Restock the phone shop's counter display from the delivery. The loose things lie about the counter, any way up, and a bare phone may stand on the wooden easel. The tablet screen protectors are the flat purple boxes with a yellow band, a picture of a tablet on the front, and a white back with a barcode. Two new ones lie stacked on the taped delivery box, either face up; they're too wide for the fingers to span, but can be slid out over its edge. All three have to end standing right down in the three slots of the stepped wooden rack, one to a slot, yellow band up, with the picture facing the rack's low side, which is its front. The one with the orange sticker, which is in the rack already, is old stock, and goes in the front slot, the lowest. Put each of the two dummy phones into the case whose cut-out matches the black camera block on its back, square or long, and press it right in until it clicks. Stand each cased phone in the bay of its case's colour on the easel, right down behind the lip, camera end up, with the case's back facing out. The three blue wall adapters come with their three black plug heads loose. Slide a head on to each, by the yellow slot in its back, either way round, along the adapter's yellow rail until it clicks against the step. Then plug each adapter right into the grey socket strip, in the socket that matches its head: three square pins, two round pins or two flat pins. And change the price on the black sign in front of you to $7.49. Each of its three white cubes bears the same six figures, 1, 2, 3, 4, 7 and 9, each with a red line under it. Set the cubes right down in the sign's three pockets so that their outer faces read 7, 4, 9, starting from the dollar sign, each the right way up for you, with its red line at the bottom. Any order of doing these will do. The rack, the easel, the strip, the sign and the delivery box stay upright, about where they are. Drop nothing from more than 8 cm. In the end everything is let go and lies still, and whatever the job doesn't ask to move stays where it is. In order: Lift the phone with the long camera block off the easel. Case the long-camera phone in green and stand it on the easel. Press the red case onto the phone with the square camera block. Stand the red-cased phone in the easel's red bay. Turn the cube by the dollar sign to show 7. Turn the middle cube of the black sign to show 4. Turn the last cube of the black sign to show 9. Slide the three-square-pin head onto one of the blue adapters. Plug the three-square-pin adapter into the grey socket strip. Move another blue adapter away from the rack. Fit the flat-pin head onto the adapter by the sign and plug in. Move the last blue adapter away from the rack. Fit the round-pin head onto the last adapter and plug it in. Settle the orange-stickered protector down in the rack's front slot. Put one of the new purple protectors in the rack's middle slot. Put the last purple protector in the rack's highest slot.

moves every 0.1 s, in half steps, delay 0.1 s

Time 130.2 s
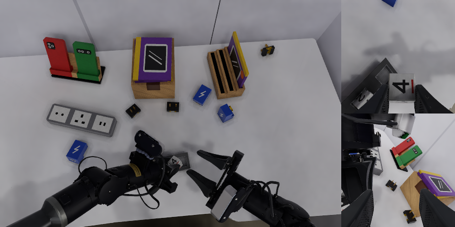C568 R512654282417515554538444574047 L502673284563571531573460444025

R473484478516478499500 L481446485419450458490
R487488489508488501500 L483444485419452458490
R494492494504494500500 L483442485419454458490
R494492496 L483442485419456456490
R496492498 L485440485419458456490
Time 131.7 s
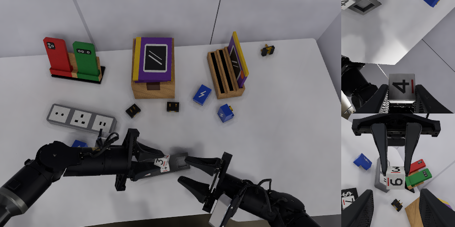C568 R507652278410511543526437573047 L494653283586550512526438574025

L499486488498504494490
L499488490
L500494494
L500498496
hold
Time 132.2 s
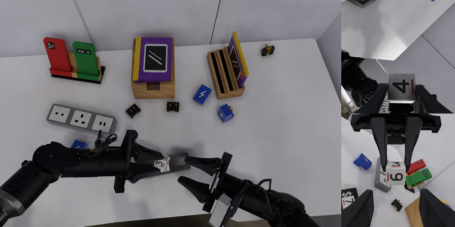C568 R507652278410511543526437573047 L494652282587548510526438574025

hold
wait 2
R483504507
R469506512
R473506514
R479506519
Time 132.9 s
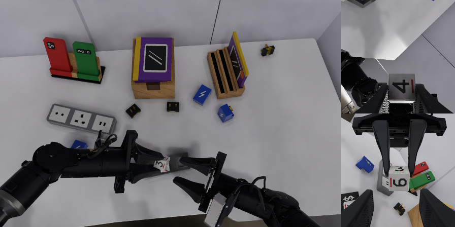C568 R503652278409511540525437574047 L494652281587548510526437574025

R481508519500506500500
R481504517
R483504515
R489504513
R489504513
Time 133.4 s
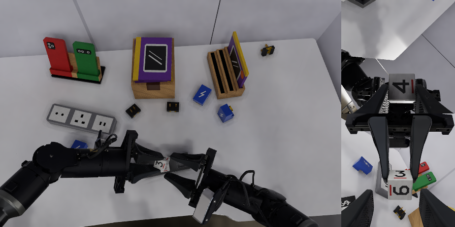C568 R499654281410511541526437573047 L494652281587548510526437574025

R489504513
R487504511
R491504511
R495504508
R500504506
